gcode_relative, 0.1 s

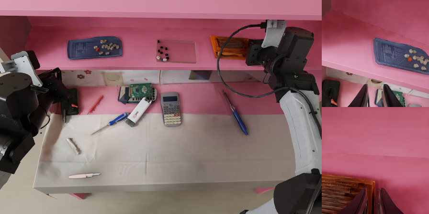R 518 -339 340, 92 7 -38, 7 -100 0, 15. L 378 232 366, 95 -3 -31, 8 -93 35, 16. Camera 2 -6 858, 49 -6 -87, -4 -100 5

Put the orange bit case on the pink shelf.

T1 G91 G1 X-12.8 Y0.0 Z7.2 A0.1 B-0.7 C0.1 S15.7
T2 G91 G1 X0.0 Y0.0 Z0.0 A0.0 B0.0 C0.0 S17.0
